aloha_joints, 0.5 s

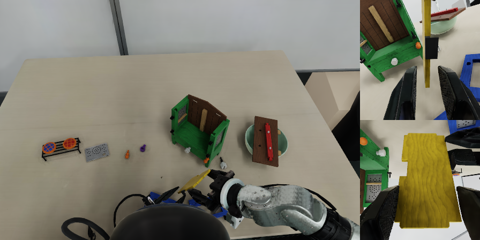R joints -41 -73 19 -43 -76 -51 22, 257 -62 144, 54 57 -62, -71 70 3, 59. L joints -18 46 -56 -20 -9 -6 19, 251 -15 81, 69 -72 -1, -67 -64 -39, 23. Camera 19 2 671, 63 -3 -78, -2 -100 2
[-0.317, 0.811, -0.984, -0.354, -0.156, -0.105, 0.337, 0.28, -0.713, -1.277, 0.332, -0.744, -1.334, -0.898, 0.388, 0.72]

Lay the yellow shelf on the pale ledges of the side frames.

[-0.371, 0.741, -0.984, -0.304, -0.179, -0.068, 0.320, 0.25, -0.713, -1.277, 0.332, -0.744, -1.333, -0.898, 0.388, 0.23]
